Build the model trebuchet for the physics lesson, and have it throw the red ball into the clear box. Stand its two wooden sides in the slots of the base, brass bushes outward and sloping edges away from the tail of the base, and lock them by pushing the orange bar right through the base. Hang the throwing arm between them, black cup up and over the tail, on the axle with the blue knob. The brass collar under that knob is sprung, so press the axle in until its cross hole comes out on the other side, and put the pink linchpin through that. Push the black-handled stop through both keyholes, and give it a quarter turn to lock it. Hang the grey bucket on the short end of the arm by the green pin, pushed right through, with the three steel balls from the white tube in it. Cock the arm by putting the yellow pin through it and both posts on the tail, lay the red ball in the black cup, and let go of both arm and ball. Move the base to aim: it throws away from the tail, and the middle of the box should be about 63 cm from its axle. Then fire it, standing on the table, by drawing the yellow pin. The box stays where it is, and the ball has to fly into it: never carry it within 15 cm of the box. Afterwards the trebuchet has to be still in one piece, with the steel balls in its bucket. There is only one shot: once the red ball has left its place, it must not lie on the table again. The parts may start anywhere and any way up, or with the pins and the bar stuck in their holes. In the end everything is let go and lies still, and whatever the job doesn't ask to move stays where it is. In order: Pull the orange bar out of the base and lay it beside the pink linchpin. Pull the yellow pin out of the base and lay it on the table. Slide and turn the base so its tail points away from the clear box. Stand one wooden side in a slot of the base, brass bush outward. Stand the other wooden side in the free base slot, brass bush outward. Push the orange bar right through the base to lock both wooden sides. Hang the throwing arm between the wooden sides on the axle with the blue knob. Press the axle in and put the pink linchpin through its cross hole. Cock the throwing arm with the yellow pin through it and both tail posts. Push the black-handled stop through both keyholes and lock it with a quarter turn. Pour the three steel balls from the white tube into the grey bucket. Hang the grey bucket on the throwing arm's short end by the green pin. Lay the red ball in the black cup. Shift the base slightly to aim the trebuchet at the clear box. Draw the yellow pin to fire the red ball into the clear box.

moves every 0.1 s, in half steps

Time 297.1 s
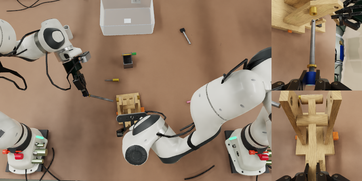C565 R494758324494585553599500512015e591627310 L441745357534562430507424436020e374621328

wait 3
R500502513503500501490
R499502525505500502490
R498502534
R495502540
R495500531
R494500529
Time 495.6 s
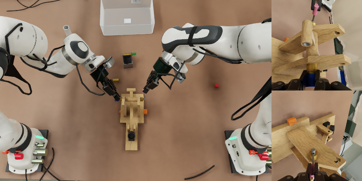C565 R509742360446568451498440420009e609621322 L479751354557551436496423436020e389627337

L502500504505498496490
L502500504505498496490
L502500504505498496490
L502500504505498496490
L502500504505498496490
L502500504505498496490
L502500504505498496490
L502500504505498496490
L502500504505498496490
R501498497501502502491 L502500504505498496490
R501498497500504504491 L502500504505498496490
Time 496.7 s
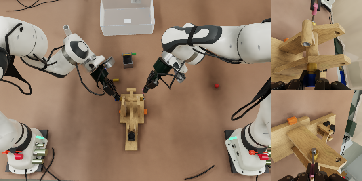C565 R509742361446568451498440420009e609621322 L479751354557551436496423436020e389627337

R503498496499506507491 L502500504505498496490
R506498495500506509491 L502500504505498496490
R510500493501508511491 L502500504505498496490
R512498492501508511491 L502500504505498496490
R513496490500506509491 L502500504505498496490
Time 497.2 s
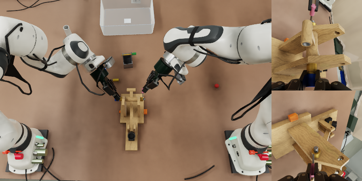C565 R509743362440566454497441419009e609621322 L479751354557551436496423436020e389627337

R512492488498504505491 L502500504505498496490
R510490489 L502500504505498496490
R506490490 L502500504505498496490
R506492490 L502500504505498496490
R505494491 L502500504505498496490
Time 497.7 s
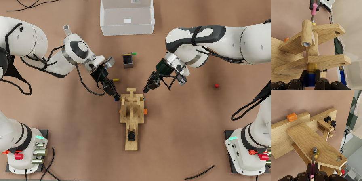C565 R509742361439565454497440420009e611620322 L479751354557551436496423436020e389627337

R504496494 L502500504505498496490
R503496496 L502500504505498496490
L502500504505498496490
L502500504505498496490
L502500504505498496490
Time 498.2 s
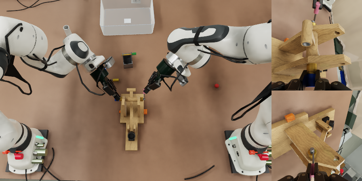C565 R510742360438564454497440420009e613620322 L479751354557551436496423436020e389627337

L502500504505498496490
L502500504505498496490
L502500504505498496490
L502500504505498496490
L502500504505498496490
L502500504505498496490
R498506501 L502500504505498496490
R498506501 L502500504505498496490
R499508503 L502500504505498496490
R499510503 L502500504505498496490
R499510503 L502500504505498496490
R497510504 L502500504505498496490
R497508504 L502500504505498496490
R497508504 L502500504505498496490
R497506504 L502500504505498496490
R497506504 L502500504505498496490
R497504504 L502500504505498496490
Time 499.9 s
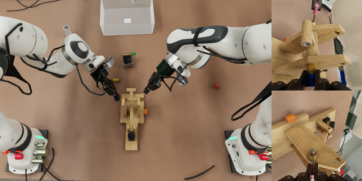C565 R510742360439564454497440420009e612620322 L479751354557551436496423436020e389627337

R497504504 L502500504505498496490
R497500504 L502500504505498496490
R497500504 L502500504505498496490
L502500504505498496490
L502500504505498496490
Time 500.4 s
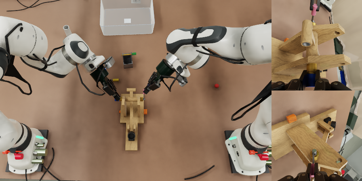C565 R510743360439565455497441420009e611620322 L479751354557551436496423436020e389627337

L502500504505498496490
L502500504505498496490
R499496498 L502500504505498496490
R501498497 L502500504505498496490
R501498497 L502500504505498496490
R502494495 L502500504505498496490
R503492492 L502500504505498496490
R503492492 L502500504505498496490
R503492492 L502500504505498496490
R504492494 L502500504505498496490
R504492494 L502500504505498496490
R504492494 L502500504505498496490
R504492494 L502500504505498496490
R505494496 L502500504505498496490
R505496496 L502500504505498496490
